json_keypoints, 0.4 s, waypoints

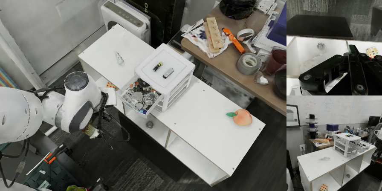R 402 64 388, 12 2 -99, -8 100 1, 0. Camera 215 -326 1333, 35 31 -89, 67 -75 0
{"arm": {"points": [388.2, 61.8, 507.4, 403.3, 53.8, 388.2, 401.6, 73.8, 388.4]}}

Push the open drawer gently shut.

{"arm": {"points": [424.2, 16.1, 546.2, 439.0, 6.1, 427.1, 438.9, 26.5, 427.1]}}
